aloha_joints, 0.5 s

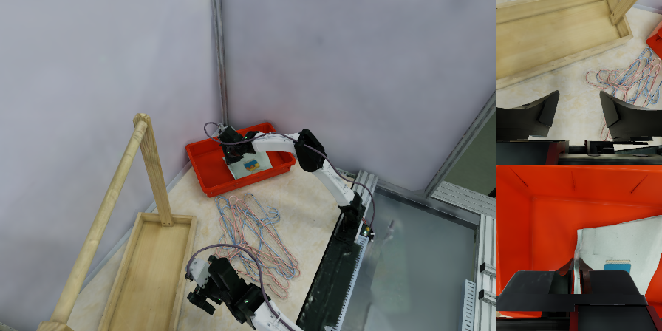R joints 3 135 115 -32 20 30, 585 -326 67, 58 -32 -75, -56 -83 -8, 9. L joints -17 67 47 -19 -9 -19, 333 221 165, 79 -8 -61, 3 -99 16, 86. Camera 54 477 1140, 31 -58 -76, -88 -47 0
[-0.290, 1.162, 0.828, -0.329, -0.159, -0.328, 1.00, 0.048, 2.356, 2.003, -0.559, 0.350, 0.531, 0.10]

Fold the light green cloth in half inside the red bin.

[-0.290, 1.162, 0.828, -0.329, -0.159, -0.328, 1.00, 0.054, 2.331, 2.007, -0.557, 0.357, 0.533, 0.00]
